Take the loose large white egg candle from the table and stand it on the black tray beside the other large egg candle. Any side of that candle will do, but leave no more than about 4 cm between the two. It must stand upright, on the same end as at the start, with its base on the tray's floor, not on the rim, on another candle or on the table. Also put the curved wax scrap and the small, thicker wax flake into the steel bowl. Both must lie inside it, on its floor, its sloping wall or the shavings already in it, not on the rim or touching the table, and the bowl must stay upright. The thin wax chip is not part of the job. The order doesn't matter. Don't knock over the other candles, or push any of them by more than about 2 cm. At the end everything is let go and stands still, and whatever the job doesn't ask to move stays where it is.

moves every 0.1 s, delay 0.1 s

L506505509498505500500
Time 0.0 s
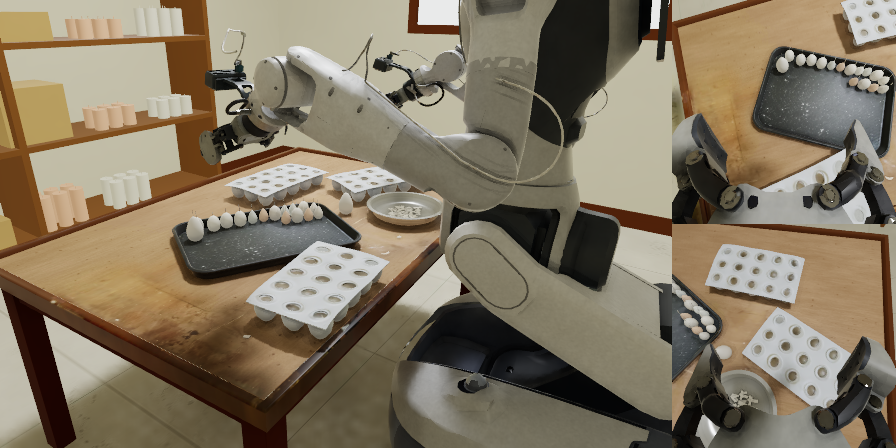C524 R526573609422553533540501592127e637573552 L449568488447559561576500565126e549559418

L513509518497510500500
L518512525495513500491
L519514528495514500491
L516511523496512500494
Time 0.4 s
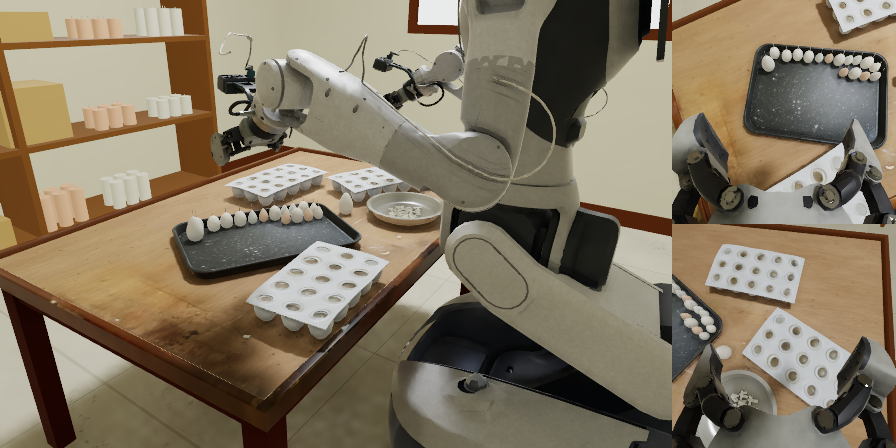C524 R526573609422553533540501592127e637573552 L455573497458563565585504552119e547558418

L516512522496512500494
L518513526495514500495
L516512523495512500500
L515511523495512501493
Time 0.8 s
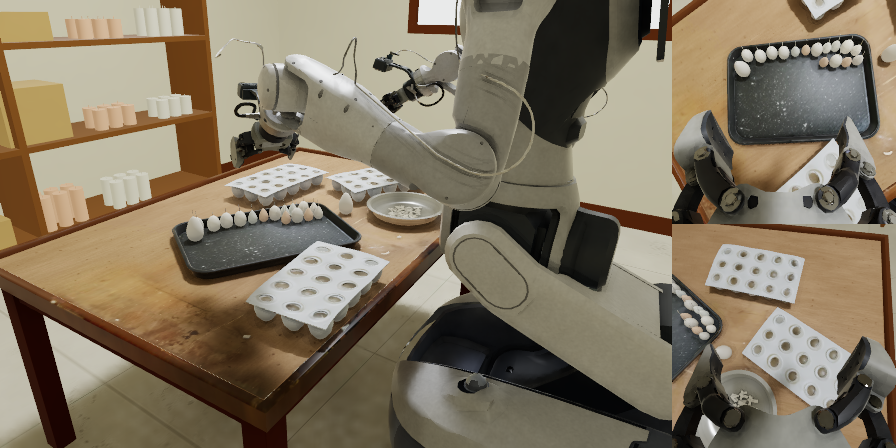C524 R526573609422553533540501592127e637573552 L462577506469567567593506536113e543557419

L518513526495514501494
L516511523496512500500
L516511522496511500494
L518513525495513500494
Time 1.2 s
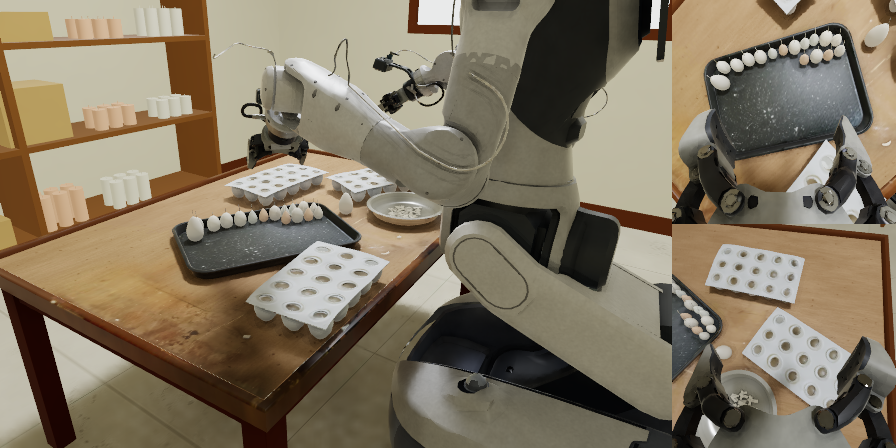C524 R526573609422553533540501592127e637573552 L469582515480571567598509519106e538557421

L516512523495512500500e481494504
L516511524496512500493e478492504
L517513525495514500494
L517511522496512500500
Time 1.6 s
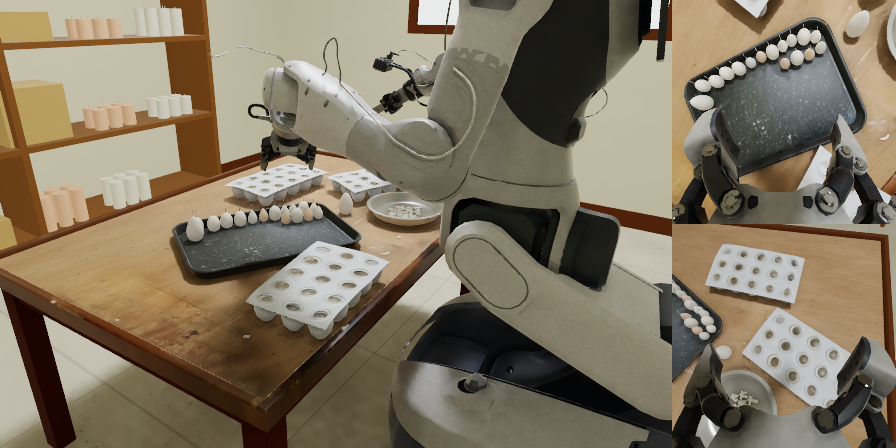C524 R526573609422553533540501592127e637573552 L476588525493576565600510500097e531555425

L516511523496512500494
L518513526495514500494e477491515
L516511523495512500500e476489510
L515511521495512501494
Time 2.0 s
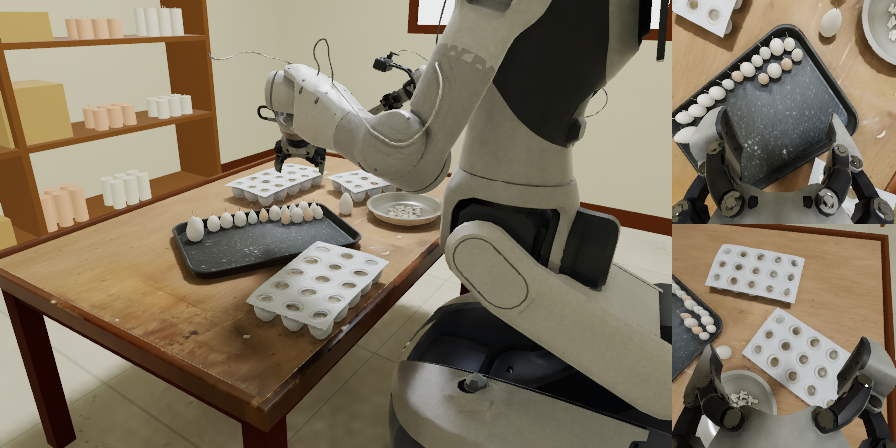C524 R526573609422553533540501592127e637573552 L483592534504580560598509482091e524553431

L517513525495514501495
L516511523496512500500e481490519
L516511523495511500493e478486519
L516514524494513501494
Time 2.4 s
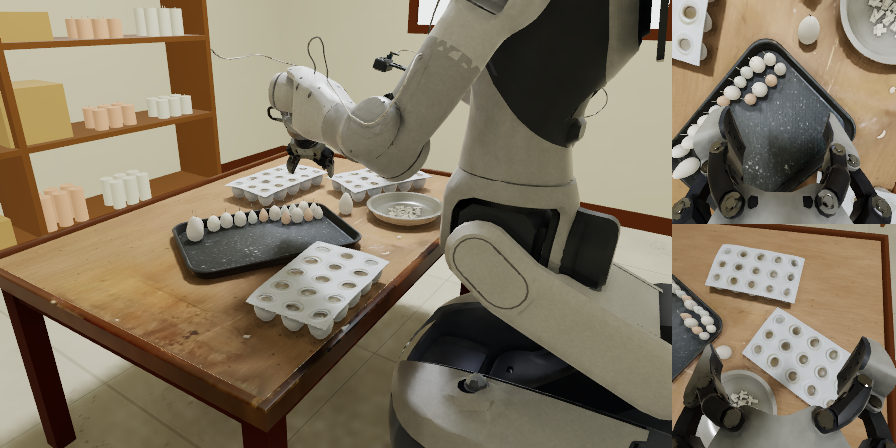C524 R526573609422553533540501592127e637573552 L489597543513584553594508466085e518550439

L516511523496513500500
L516511522496512500494
L517513525495513501494e484483532
L517510523496512500500e483480528
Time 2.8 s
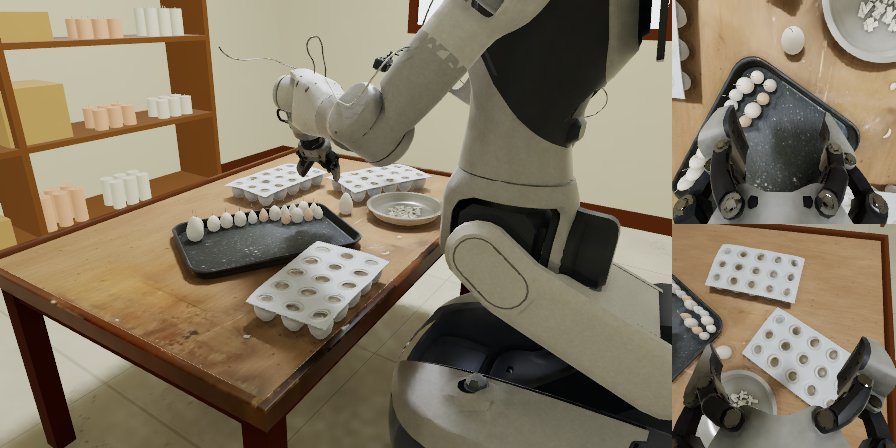C524 R526573609422553533540501592127e637573552 L497602553523586545585505448076e513546450

L511510518495511501494
L511511517495510501494
L513509518496509500500
L509507514497508501500e488477523
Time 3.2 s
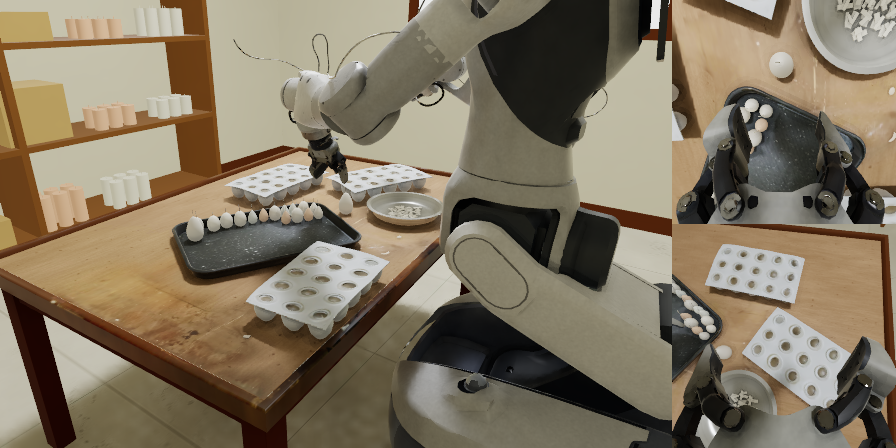C524 R526573609422553533540501592127e637573552 L502606560528589537577502436070e509539461

L503505507498505501500
L502505505498504501500
L504504506498504501500
L504503506498504501500
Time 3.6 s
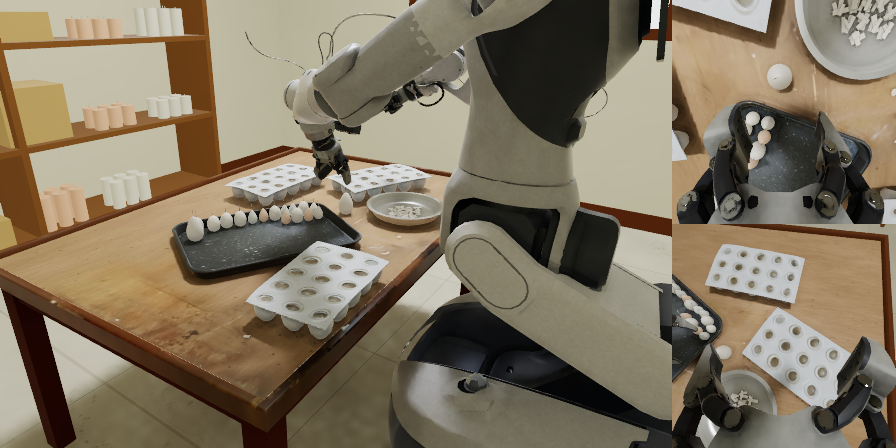C524 R526573609422553533540501592127e637573552 L504608563530590532573501431070e507533468

L504503506499503500500
L503503505498503501500
L503503505498503501500
L503502505499503500500
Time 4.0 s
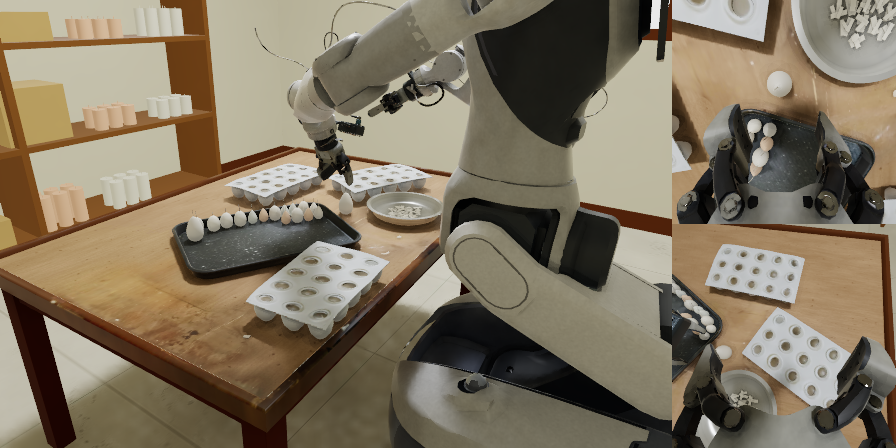C524 R526573609422553533540501592127e637573552 L506609565531590530570500428070e507530473

L502502502
hold
Le498494503
Le497494503
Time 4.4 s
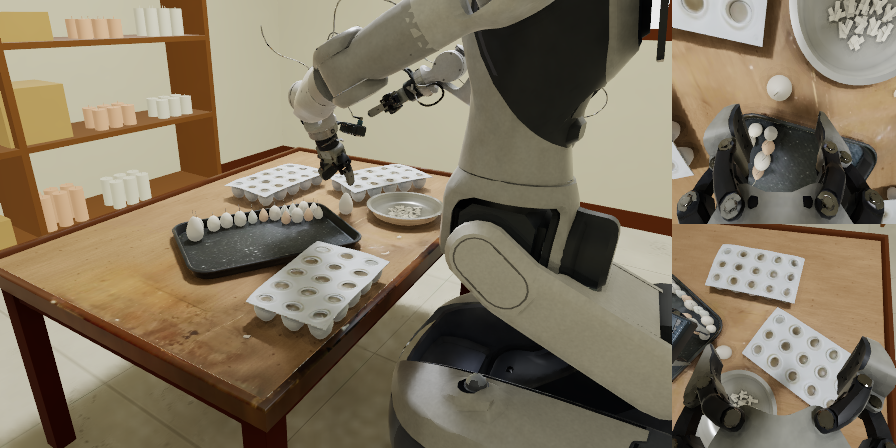C524 R526573609422553533540501592127e637573552 L507609566532590529569499427070e506528475

L498500500
L498500500
hold
hold
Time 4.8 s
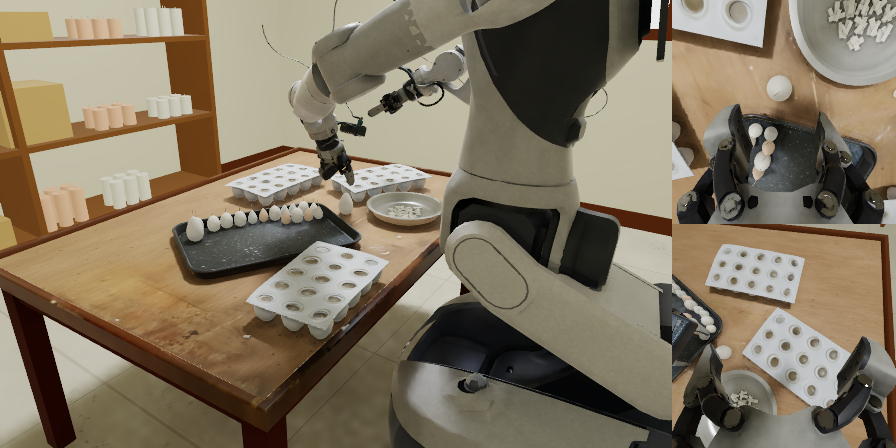C524 R526573609422553533540501592127e637573552 L506609566531591528569499427070e506527476

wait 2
L502510503
L504520505
L507528505
L506527505
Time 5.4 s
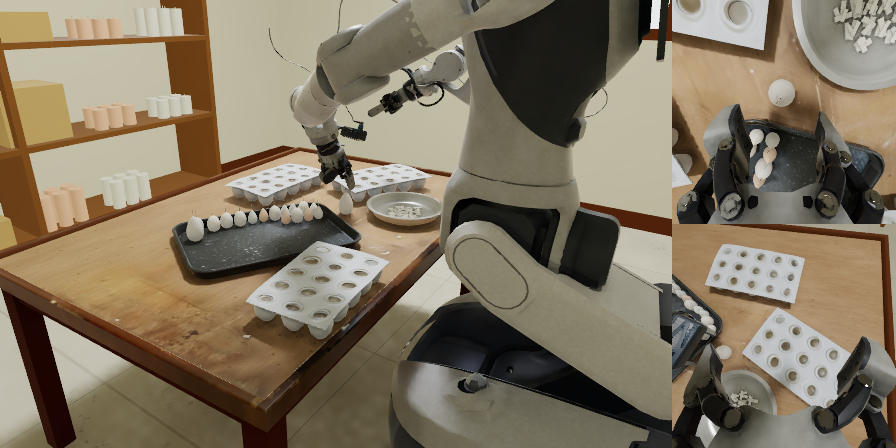C524 R526573609422553533540501592127e637573552 L508615568531590529568500427070e510528480

L505523504e516499521
L503519503499500500492e515498520
L498517500498501502492
L500513501499500501495
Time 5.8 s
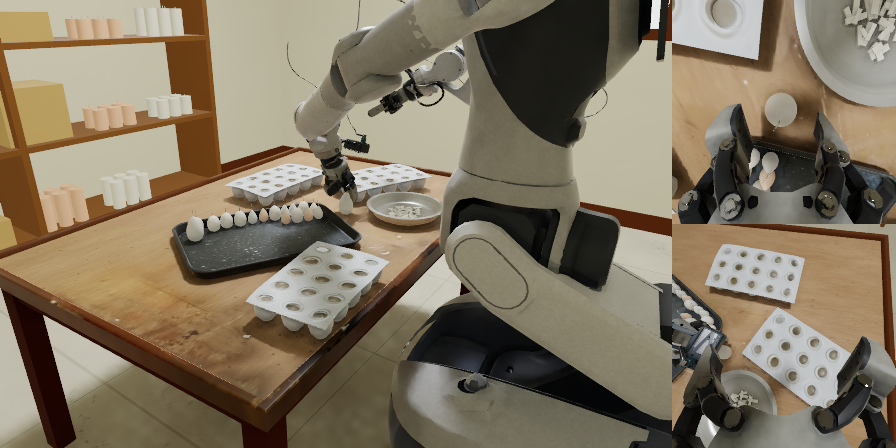C524 R526573609422553533540501592127e637573552 L509623570532590529568499427063e516528487

L501508500
L501507499500500500494
L502507500500500500494
L503508500
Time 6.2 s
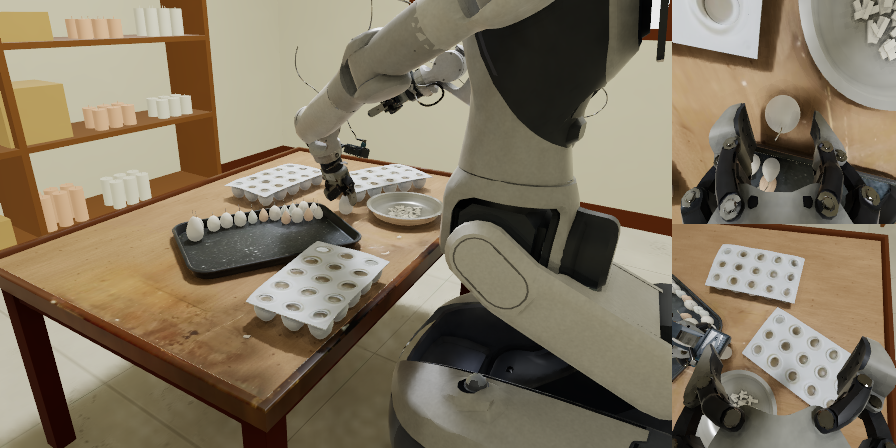C524 R526573609422553533540501592127e637573552 L509626570531591529568500427058e521529492

L502508501
L501508500e518503511
L501507499
L500504499
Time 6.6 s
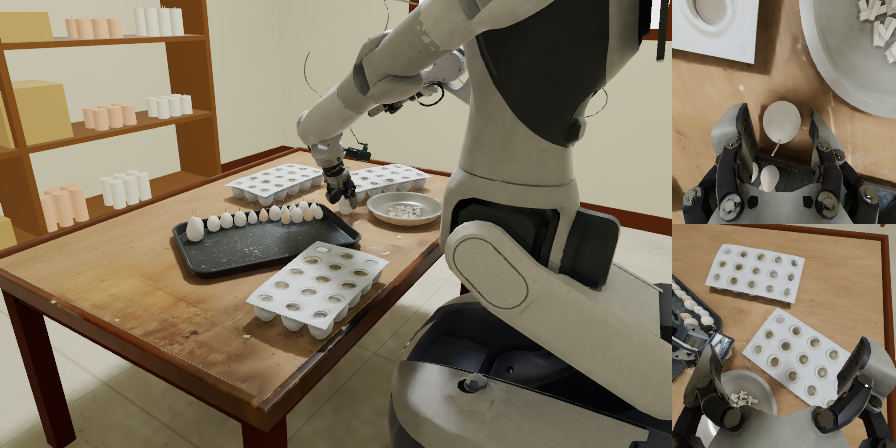C524 R526573609422553533540501592127e637573552 L510628571531591529569500427057e527530495

hold
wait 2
L501501500500500500494
L500500500500500500494
L500500500500500500488
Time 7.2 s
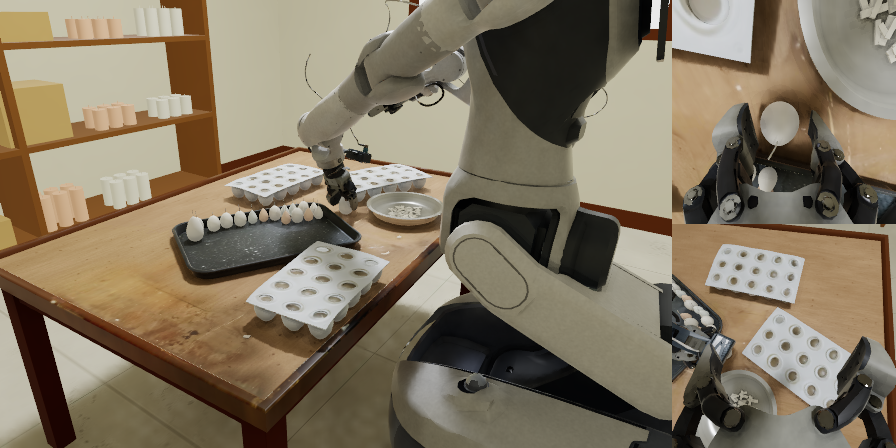C524 R526573609422553533540501592127e637573552 L511629570530591529569500427052e527530495

L500500500500500500488
L500500500500500500488
L500500500500500500488
L500500500500500500488
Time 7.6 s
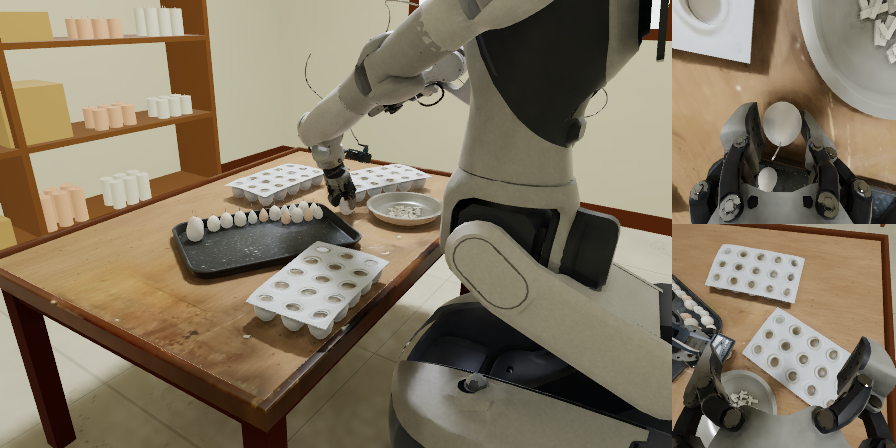C524 R526573609422553533540501592127e637573552 L511629570530591529569500427040e527530495

L500500500500500500494
L500500500500500500494
L497488498500500500494
L494475496500500500504
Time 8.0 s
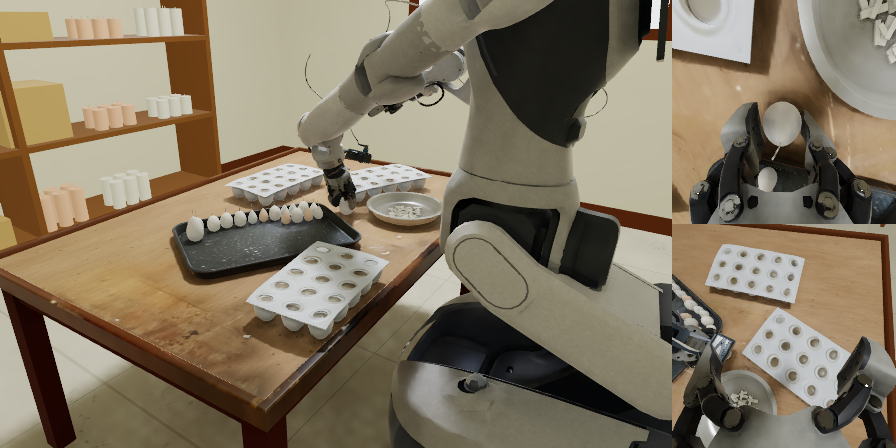C524 R526573609422553533540501592127e637573552 L511628570531591528568499427040e523529491

L488459493e438487450
L489445492e445480453
L484452493503498500500
L481469491502494500500
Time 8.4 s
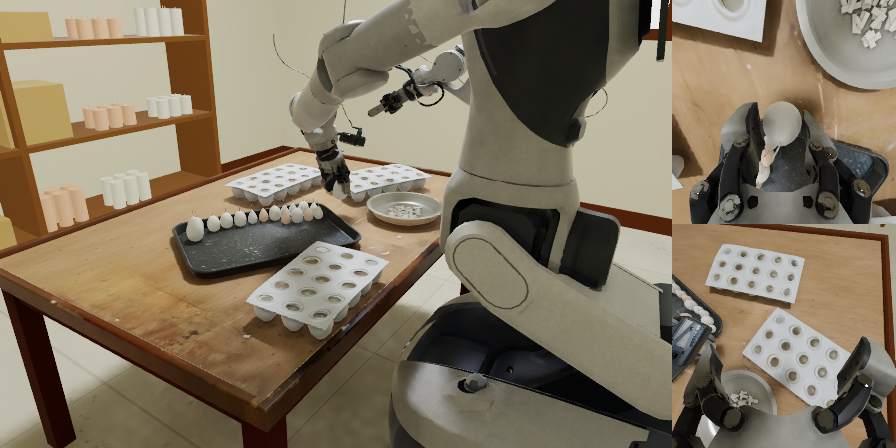C524 R526573609422553533540501592127e637573552 L504612566530591530571500429040e506525477

L478483486500487500500
L476489486501482500500
L475495484501481500500
L474499481500481499500e490497473
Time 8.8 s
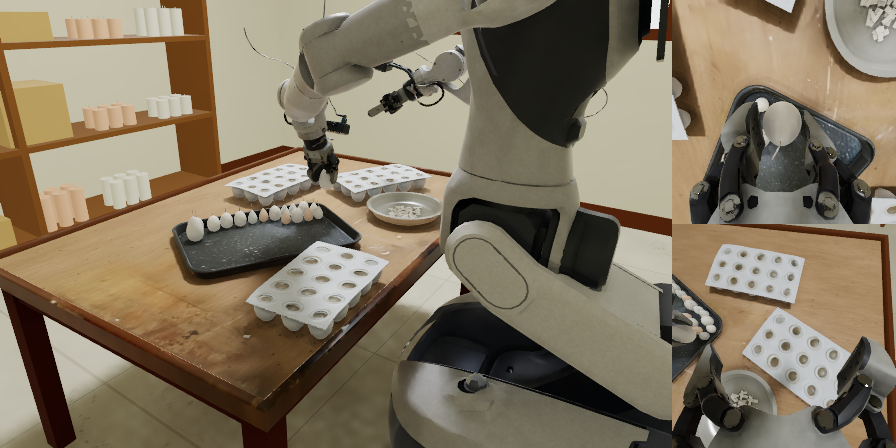C524 R526573609422553533540501592127e637573552 L494608560521591536585501448040e500523466

L473500481500481499500e492498475
L470501480500482500500
L471500481501481500500
L471500481501481500500
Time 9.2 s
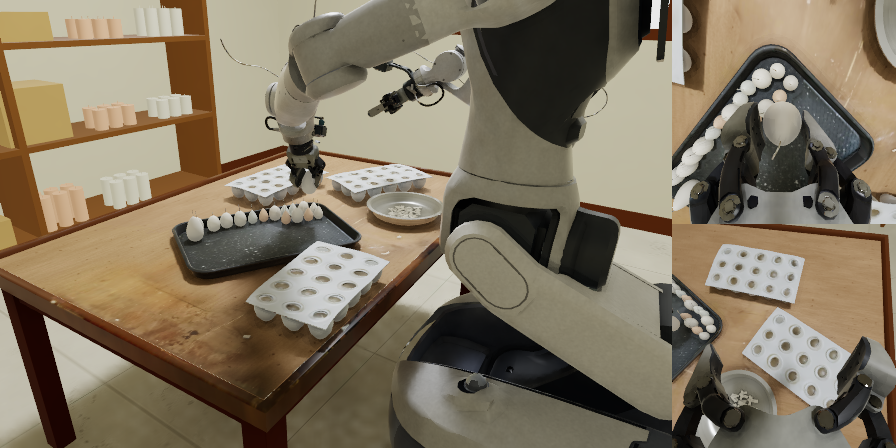C524 R526573609422553533540501592127e637573552 L481608553511591541596501474040e497523456

L472500481500481499500
L472501481500481499500
L471500481501481500500
L471501481500481500500
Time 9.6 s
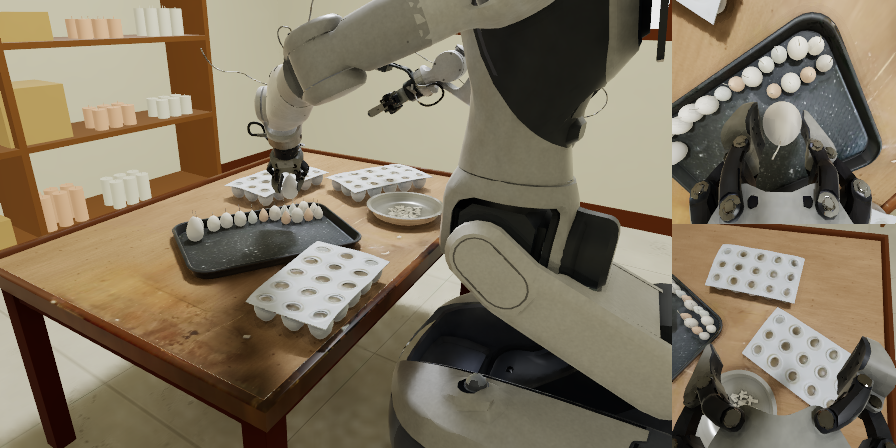C524 R526573609422553533540501592127e637573552 L469609545499590543600500501040e496524449

L472501481500481499500
L472500482501480499500e504508487
L470501480500480500500e504508488
L471501481501480500500
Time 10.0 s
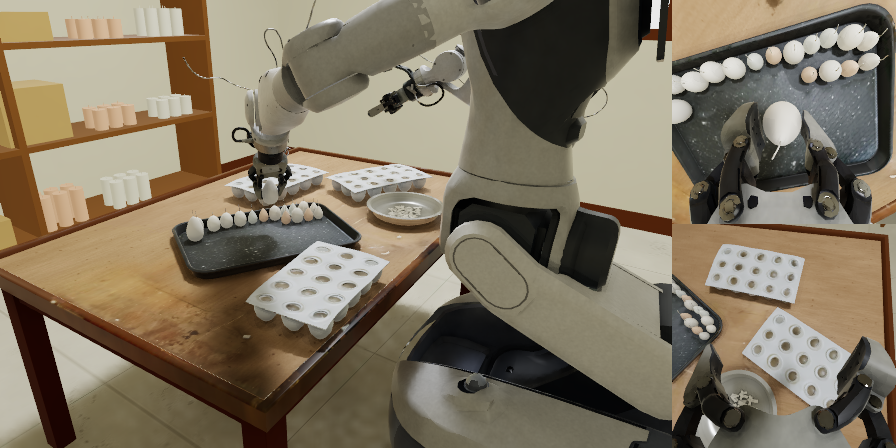C524 R526573609422553533540501592127e637573552 L457609537487590541596500529040e497525444

L470500481501481500500
L469500480500481499500
L470501481500480499500
L471503481501480500500
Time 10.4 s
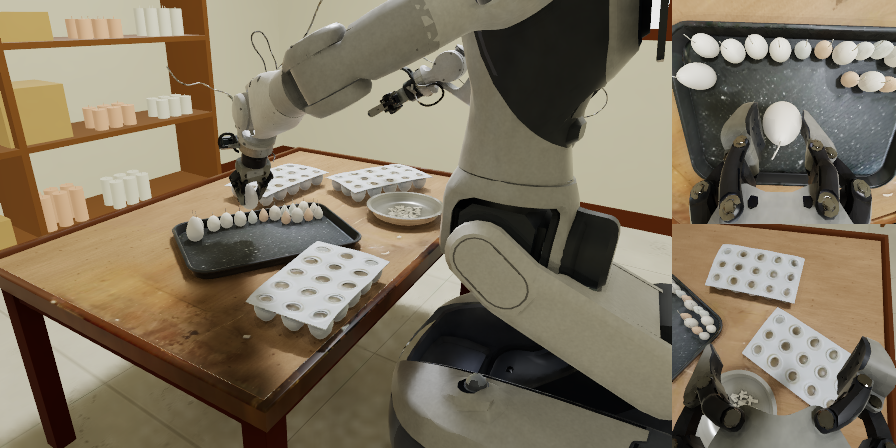C524 R526573609422553533540501592127e637573552 L444610529477590536583500555040e498527442

L475507483501481500500
L476510485500480500500
L480514488500488500500
L485516491501497499500
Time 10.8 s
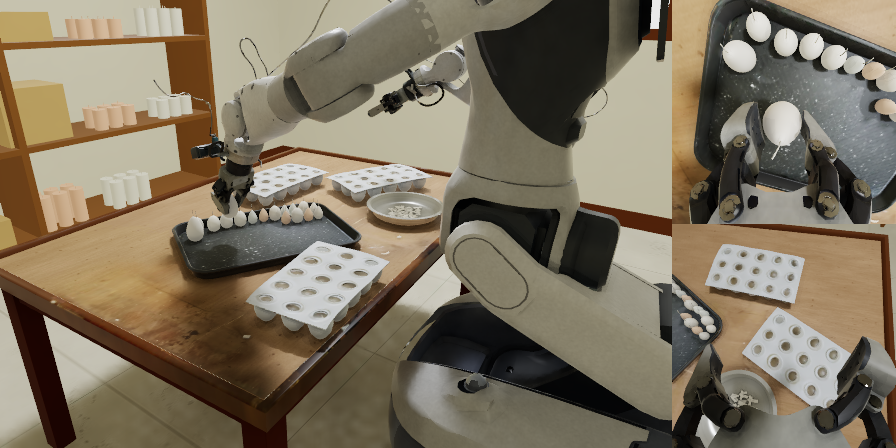C524 R526573609422553533540501592127e637573552 L435614523468590530568500573040e499528444

L488515491
L490510494
L493509497
L495508498
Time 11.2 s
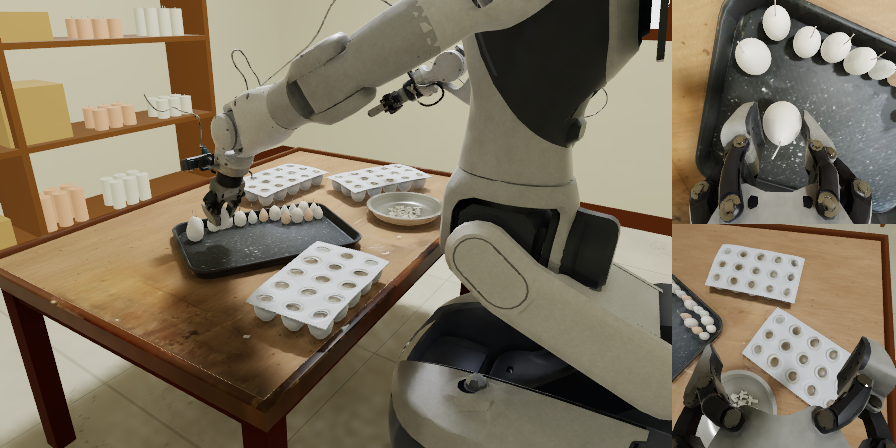C524 R526573609422553533540501592127e637573552 L431619520469590530568499574040e499530447

L496507498
L497506498
L497506498
L497506499
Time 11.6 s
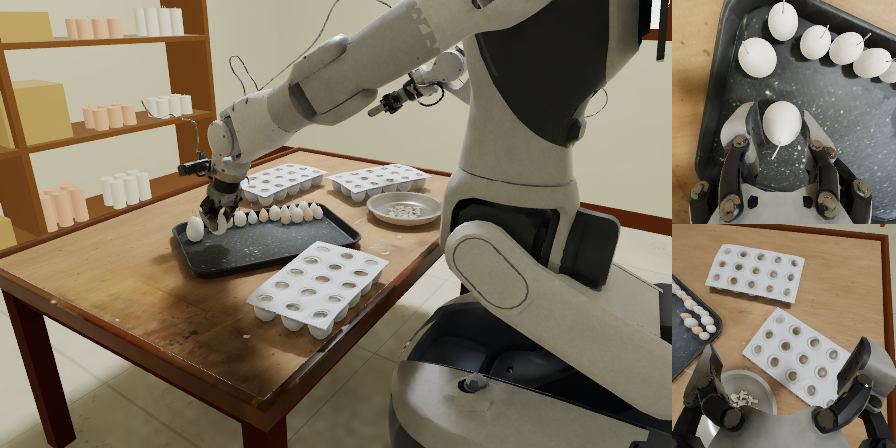C524 R526573609422553533540501592127e637573552 L430622519469590530568499574040e500530450

L497506499
L498504499
L498501500
hold
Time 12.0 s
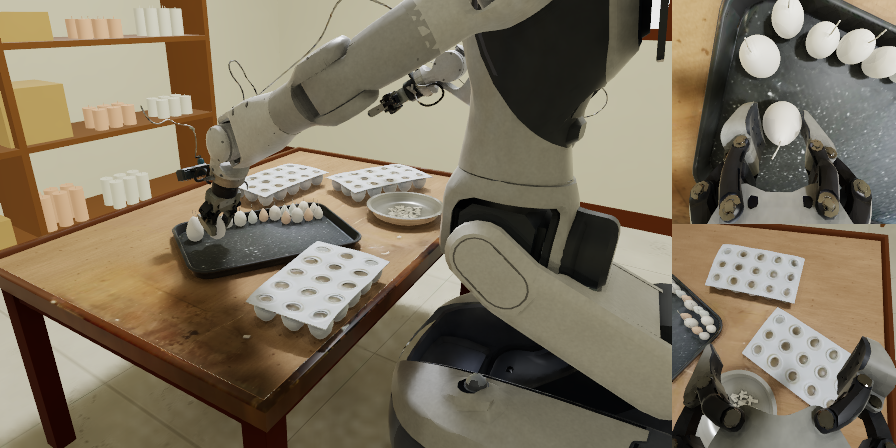C524 R526573609422553533540501592127e637573552 L429624519469590530567499574040e501531452

hold
hold
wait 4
L500504500
L499506500
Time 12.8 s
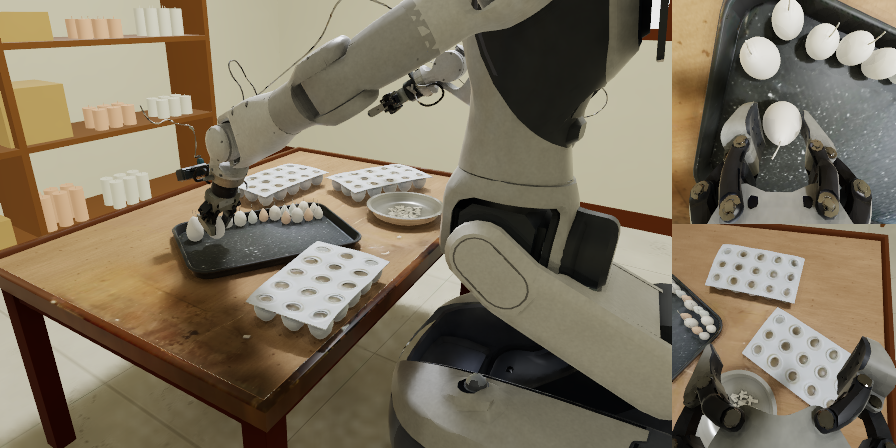C524 R526573609422553533540501592127e637573552 L429624519469590530568499573039e501531453

L499508500
L499507500
L499507500
L499507499
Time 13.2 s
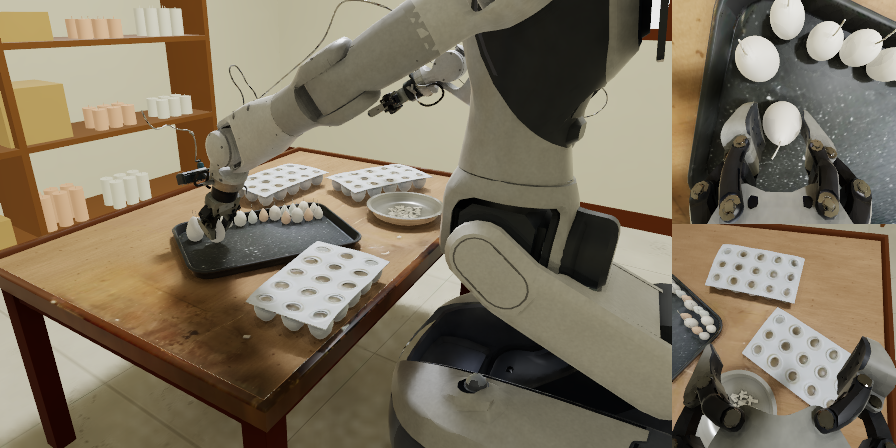C524 R526573609422553533540501592127e637573552 L428627520469590530568498573039e502532456

L499504499499500500519
L500501499499500500519
L500500500500500500514
hold
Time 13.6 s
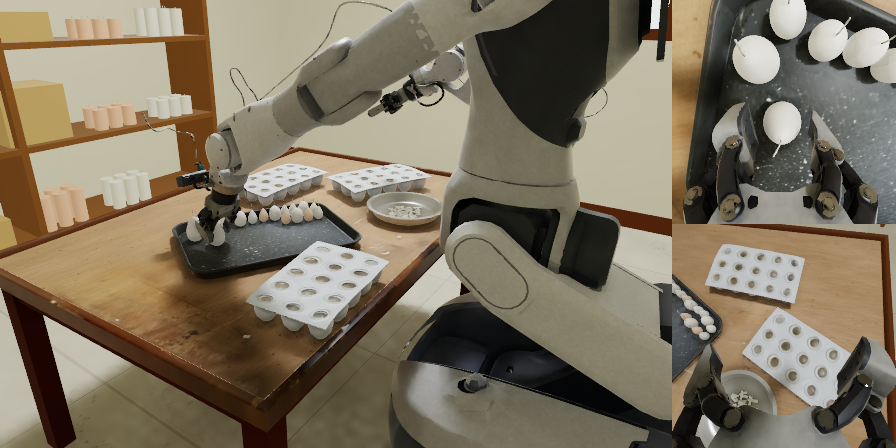C524 R526573609422553533540501592127e637573552 L428628520469590530568499573057e502532457

hold
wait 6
L504489496
L508478492
L515466491
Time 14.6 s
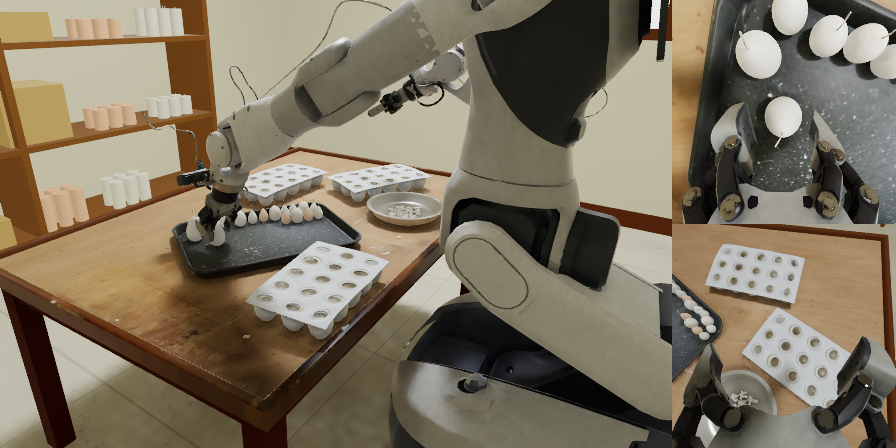C524 R526573609422553533540501592127e637573552 L429624517469591529567500574058e501531450

L521460491
L525469494500507501500
L527480497498512501500
L532493497495515500494
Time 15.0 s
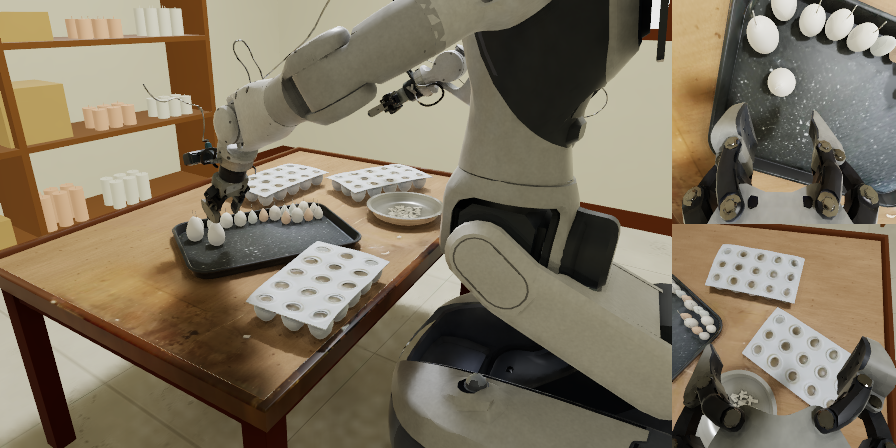C524 R526573609422553533540501592127e637573552 L438612513470591530573501569058e499527433

L533498498495518500494
L535500499495519500491
L535501498495519501494e503500487
L536502499495519501492e504501489
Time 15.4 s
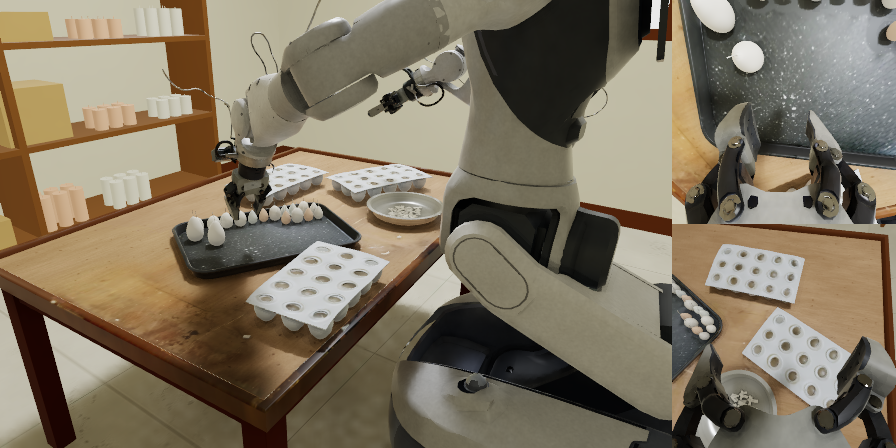C524 R526573609422553533540501592127e637573552 L451612512477593530588507547048e499524427

L538503499495518500495
L537503498495518500493
L537503498495519500495
L536503498495519501493
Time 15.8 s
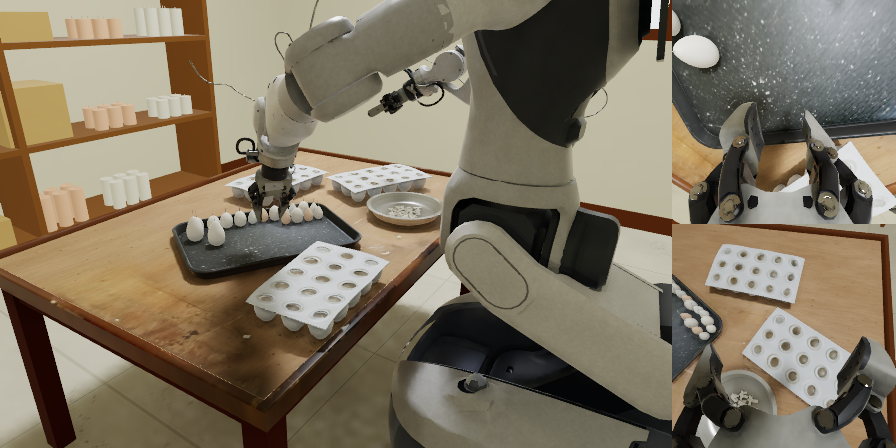C524 R526573609422553533540501592127e637573552 L466613511485595528597509522040e499524424

L535502498495519501495
L536502498494519500493
L535502498495518501495
L535502499495518501492
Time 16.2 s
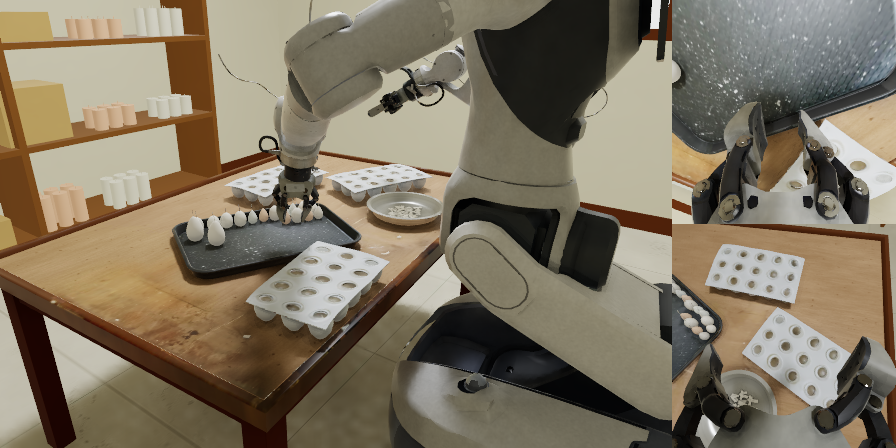C524 R526573609422553533540501592127e637573552 L480614510490597524599511495031e499523423

L536503497495519500494
L535503499495519500493e503506502
L536504498495519501495e503508503
L538504500495518500500
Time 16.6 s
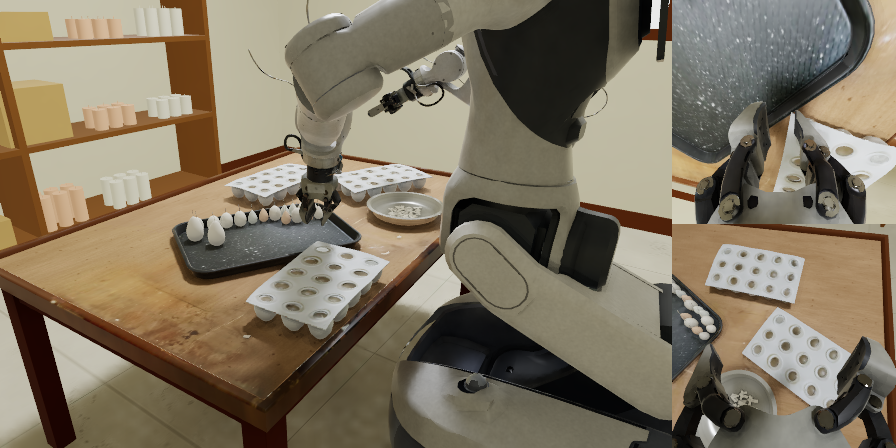C524 R526573609422553533540501592127e637573552 L494616509495598518594511468023e499524424

L538505498495518500500
L537505499495519500500
L536506498495519500500
L536506499495519501500
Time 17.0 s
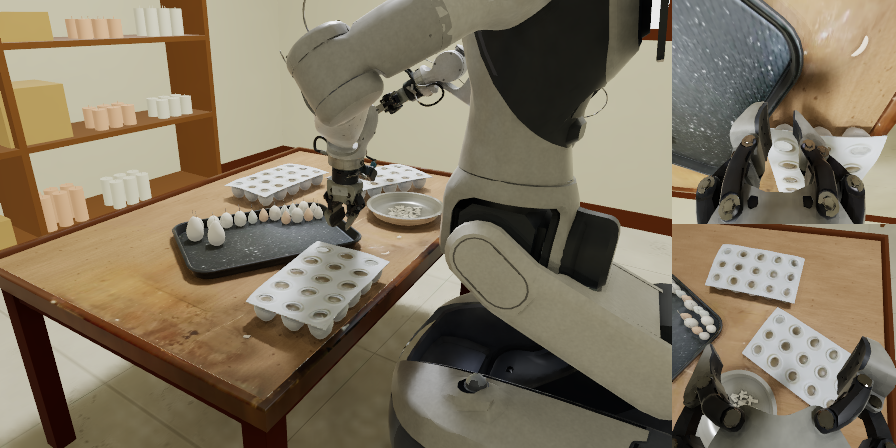C524 R526573609422553533540501592127e637573552 L509619507498599511582508444022e500526427

L535506498495518501500
L523504500497511500500
L518503500498509500500e503508506
L518503499497511501500e503508507
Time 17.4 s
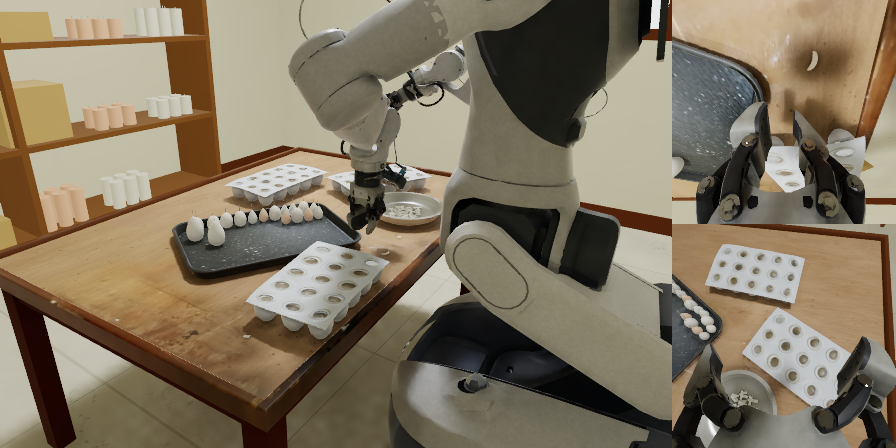C524 R526573609422553533540501592127e637573552 L518621506499600506570505429022e500529431

L522504499497511500500
L516503500498508500500
L512502499499506500500
L510501500499505500500
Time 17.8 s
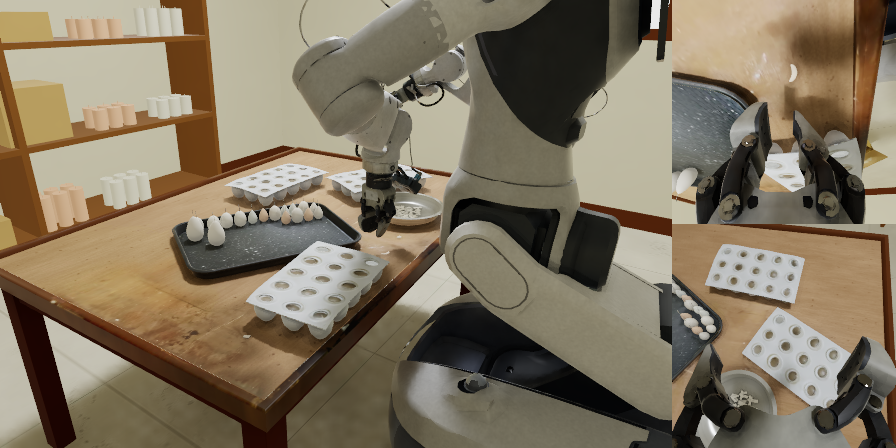C524 R526573609422553533540501592127e637573552 L525622506499600503562503421022e501531434

L510502500499505500500
L509502500499504500500
L508501499499504500500
L508501500499504500500
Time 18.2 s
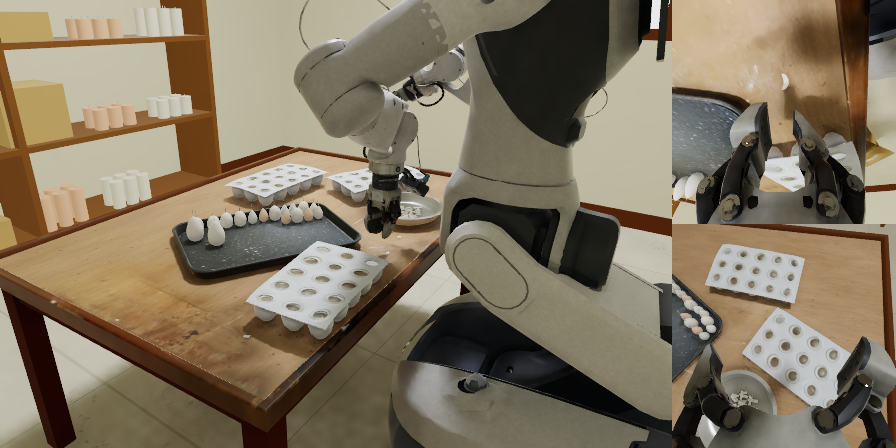C524 R526573609422553533540501592127e637573552 L528623506500600501557501418022e501532436

L508501500499504500500e497498509
L505501500499503500500e496496508
hold
hold
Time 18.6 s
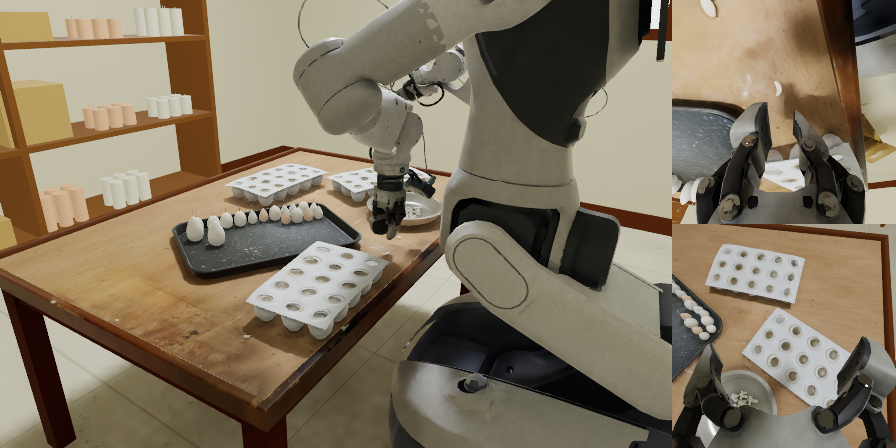C524 R526573609422553533540501592127e637573552 L530623505500600500554500416022e501531438

hold
hold
L500508503
L500516505
L500521502
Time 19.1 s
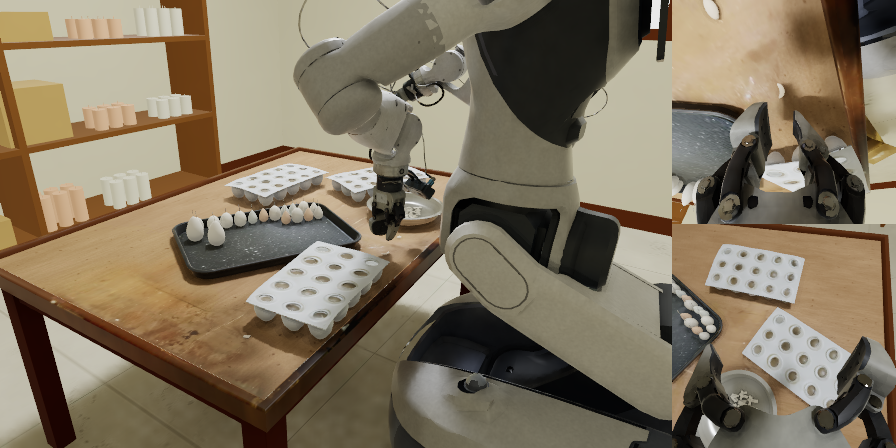C524 R526573609422553533540501592127e637573552 L530626507500600501554501416022e501532439

L500522499
L500516498
L501510498
L501507500
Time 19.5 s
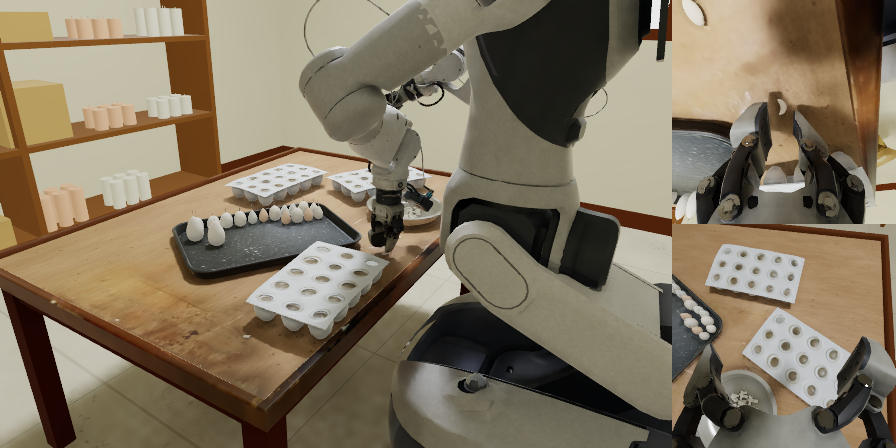C524 R526573609422553533540501592127e637573552 L530632507500600500554501416022e503535441

L501507499
L500504499499500500494
L500502499499500500494
L500502499500500500489
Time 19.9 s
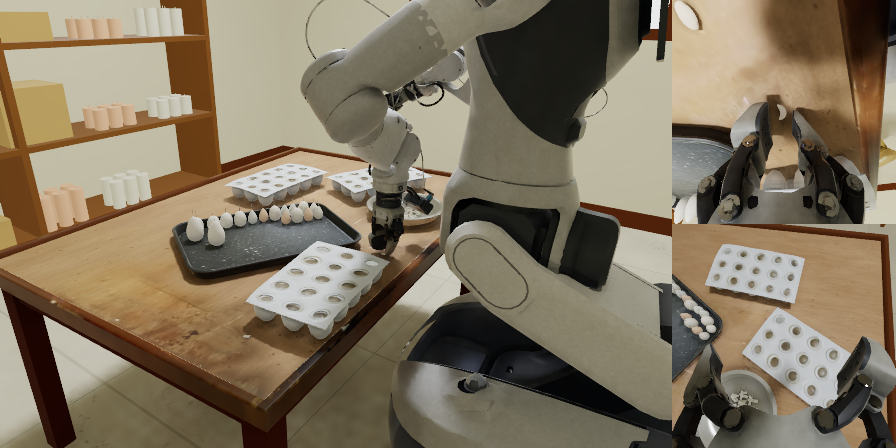C524 R526573609422553533540501592127e637573552 L531634507500600500553500416018e503535441

L499502499500500500490
L499501499500500500492
L499501498500500500495
L499501498500500500495
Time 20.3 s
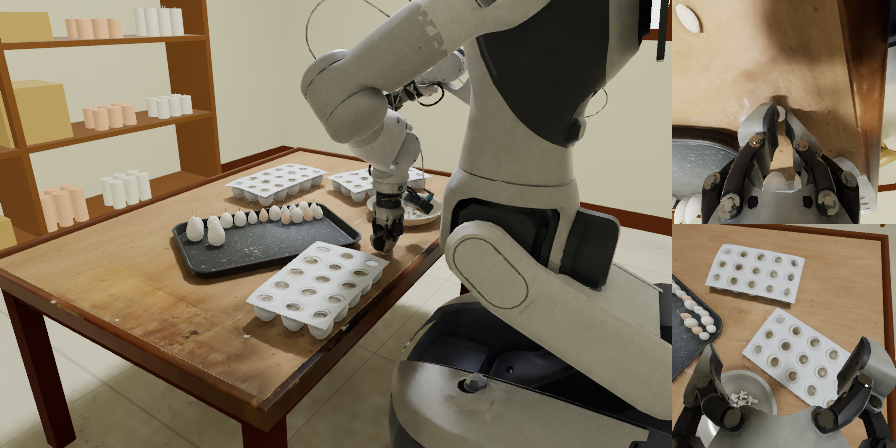C524 R526573609422553533540501592127e637573552 L531634507500600500553500415006e503535441

L499501499499500501495
L499501499499500501495
L499493499500500500504
L499485498
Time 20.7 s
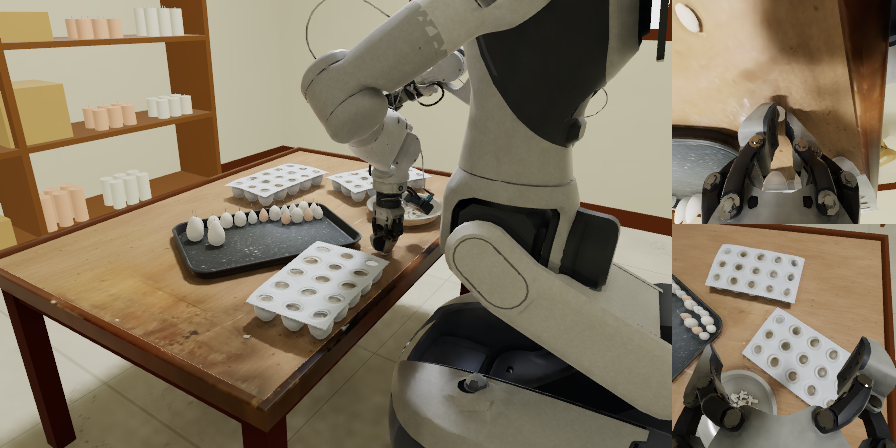C524 R526573609422553533540501592127e637573552 L531633507500600500554500416006e503535441

L499480500
L500479502
L500487502
L499495501
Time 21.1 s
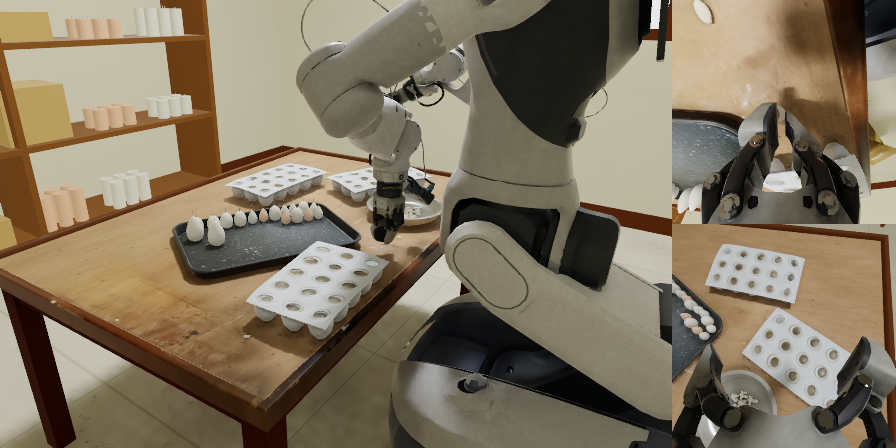C524 R526573609422553533540501592127e637573552 L531626507500600500554500416006e501533440

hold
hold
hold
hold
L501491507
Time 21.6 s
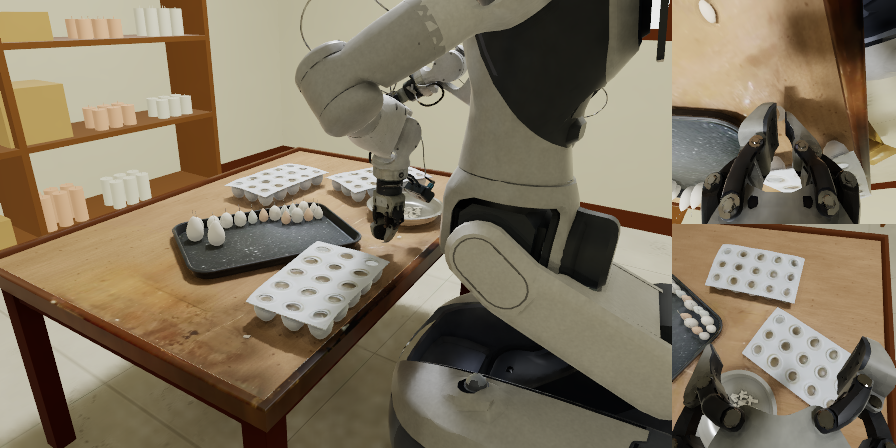C524 R526573609422553533540501592127e637573552 L531626507500600500554500416006e501532440

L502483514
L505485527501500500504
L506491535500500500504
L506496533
